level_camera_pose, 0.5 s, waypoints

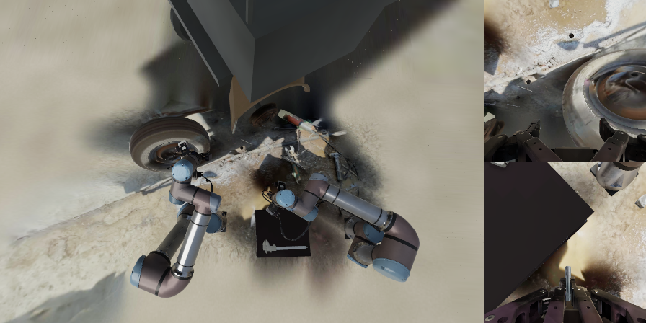R 191 1236 50, -1 100 0, -74 -1 67, 8. L -231 1064 293, 2 87 49, -100 1 2, 88. Camera 1480, 0 97 23, 100 0 0
R548809262499600500426499567008 L442766323502587549400501502088

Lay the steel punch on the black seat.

R555801234499600500423499564000
